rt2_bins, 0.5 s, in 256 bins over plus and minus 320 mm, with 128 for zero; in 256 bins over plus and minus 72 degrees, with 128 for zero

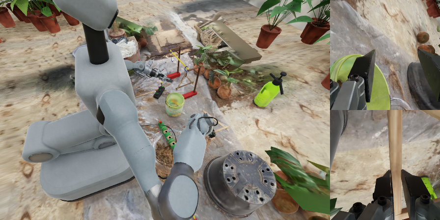R 495 -273 345, 59 10 -80, 5 99 15, 11. L 444 288 302, 77 -55 -31, -10 -59 80, 44. Camera 61 -565 1149, 21 56 -80, 94 -35 0

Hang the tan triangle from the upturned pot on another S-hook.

0 133 184 125 116 107 183 255 124 115 142 143 132 109 153
